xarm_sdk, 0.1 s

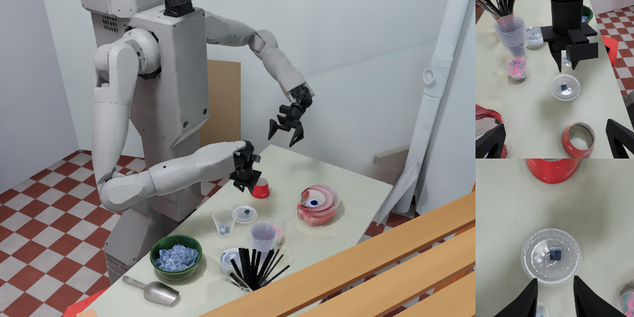R 382 -17 123, -5 25 -97, 99 17 0, 32. L 412 171 255, 0 -86 -51, -100 0 0, 90. Camera 1080 -1144 1175, -45 69 -56, 84 55 0
right.set_servo_cartesian([382.3, -17.3, 123.0, -179.8, -14.6, 99.7])
right.set_gripper_position(298)
left.set_servo_cartesian([411.9, 170.6, 255.4, -179.5, -59.4, -90.4])
left.set_gripper_position(846)

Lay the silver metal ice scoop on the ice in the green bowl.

right.set_servo_cartesian([377.9, -58.6, 158.1, -180.3, -19.4, 100.0])
right.set_gripper_position(302)
left.set_servo_cartesian([411.9, 170.6, 255.4, -179.4, -59.4, -90.5])
left.set_gripper_position(850)
